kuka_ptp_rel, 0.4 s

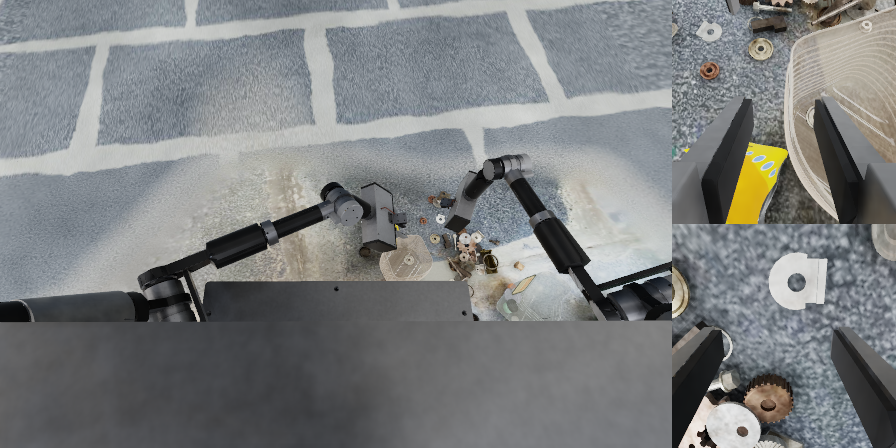R joints 122 -73 -118 -51 29 77 -55, 530 -358 50, -1 0 -100, 91 -41 -1, 44. L joints -104 -107 152 -60 -29 47 38, 448 -182 161, 0 -65 -76, -100 -1 0, 24. Torso joints 73. Base. Camera 146 0 984, 36 0 -93, 0 -100 0

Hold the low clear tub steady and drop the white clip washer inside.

R: PTP_REL {A1 0.54, A2 -0.51, A3 -0.14, A4 1.02, A5 -0.15, A6 -0.35, A7 -0.02}
R: GRIP(43.4)
L: PTP_REL {A1 0.62, A2 -1.17, A3 -1.45, A4 1.63, A5 0.49, A6 -0.26, A7 1.41}
L: GRIP(24.4)
